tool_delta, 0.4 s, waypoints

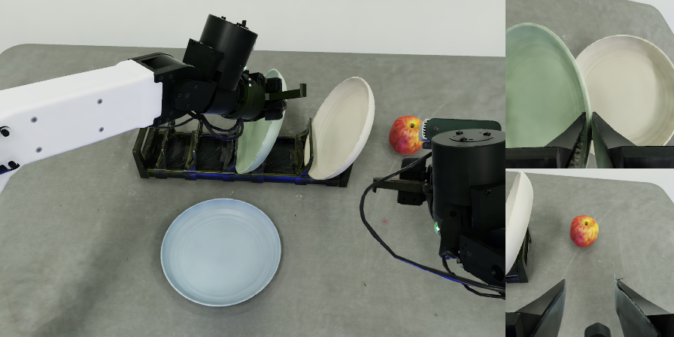R 248 414 346, 24 51 82, 97 -13 -21, 37. L 44 430 494, 57 61 55, 82 -44 -37, 4. Camera 612, 0 77 64, 100 0 0

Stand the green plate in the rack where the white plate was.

R500500500500500500501 L495495504498501501496
